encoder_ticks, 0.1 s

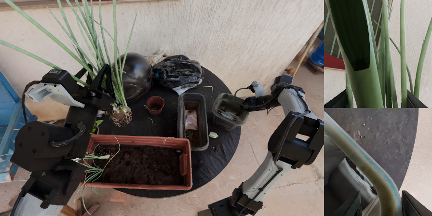R joints -43 114 94 -53 -26 -33, 376 -561 122, 50 14 -86, -5 -98 -19, 41. L joints -39 80 83 19 -9 -11, 360 53 541, 81 -46 36, -55 -80 24, 51. Camera 37 -3 800, 55 -17 -82, -30 -95 0
1553,3350,3123,1445,1748,1670,41,1605,2962,2991,2263,1945,1919,51

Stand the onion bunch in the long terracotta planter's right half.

1554,3350,3128,1445,1760,1670,42,1605,2962,2991,2263,1945,1919,47
